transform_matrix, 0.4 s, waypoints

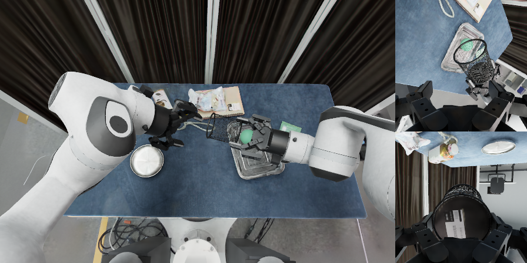R 447 -114 229, 31 94 -14, -95 31 0, 79. L 414 26 306, 9 -64 -76, 60 -57 56, 85. Camera 187 -10 854, 38 2 -92, 2 -100 -2
right matrix: -0.041 -0.949 0.312 0.447 -0.133 0.315 0.940 -0.114 -0.990 -0.002 -0.139 0.229; gripper: 0.079
left matrix: 0.796 0.599 0.092 0.414 0.505 -0.573 -0.645 0.026 -0.333 0.560 -0.759 0.306; gripper: 0.085

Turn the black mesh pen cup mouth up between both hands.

right matrix: -0.044 -0.949 0.313 0.445 -0.133 0.316 0.939 -0.114 -0.990 0.000 -0.140 0.228; gripper: 0.039
left matrix: 0.558 0.800 0.222 0.428 0.696 -0.305 -0.650 -0.031 -0.452 0.517 -0.727 0.292
